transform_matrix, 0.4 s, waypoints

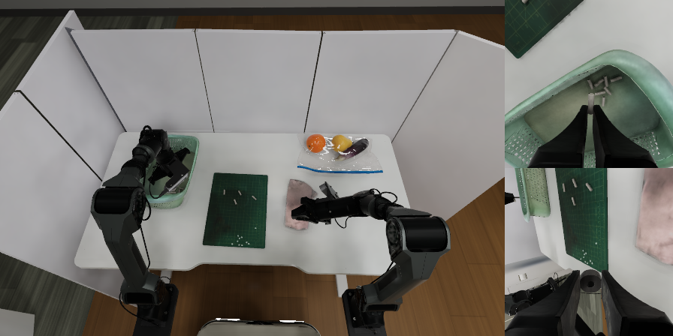R 256 -119 120, 9 80 -60, -8 -59 -80, 21. L 391 301 128, 6 -2 -100, -76 65 -6, 5. Camera -131 -2 993, 54 3 -84, 3 -100 -2
right matrix: 0.993 -0.078 0.090 0.256 -0.119 -0.593 0.797 -0.119 -0.009 -0.802 -0.598 0.120; gripper: 0.021
left matrix: -0.645 -0.762 0.056 0.391 -0.764 0.645 -0.020 0.301 -0.021 -0.056 -0.998 0.128; gripper: 0.005

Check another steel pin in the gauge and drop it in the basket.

right matrix: 0.992 -0.081 0.095 0.257 -0.125 -0.593 0.795 -0.120 -0.009 -0.801 -0.599 0.120; gripper: 0.000
left matrix: -0.657 -0.751 0.067 0.406 -0.752 0.659 0.005 0.337 -0.048 -0.047 -0.998 0.126; gripper: 0.000
